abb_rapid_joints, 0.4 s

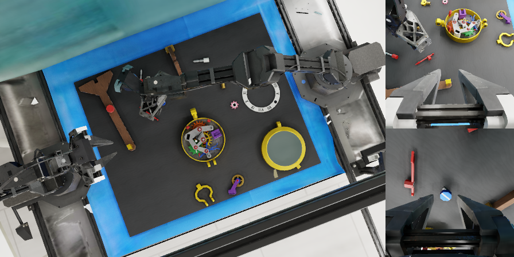R joints -13 52 -44 2 84 32, 116 81 52, -5 -2 -100, 71 -71 -2, 31. L joints 2 -63 58 -2 44 3, 2 248 247, 0 -77 -63, -100 -1 1, 25. Camera -108 43 1361, 7 -2 -100, -35 -94 0
T_ROB_R: MoveAbsJ [-12.9,51.8,-43.6,2.1,83.5,32.1], vmax, fine, tool0;
T_ROB_R: g_MoveTo 31.2;
T_ROB_L: MoveAbsJ [1.8,-63.0,57.8,-2.4,44.2,2.6], vmax, fine, tool0;
T_ROB_L: g_MoveTo 24.7;

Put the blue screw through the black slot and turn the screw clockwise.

T_ROB_R: MoveAbsJ [-12.7,53.7,-43.6,2.3,83.8,31.8], vmax, fine, tool0;
T_ROB_R: g_MoveTo 31.5;
T_ROB_L: g_MoveTo 25.3;
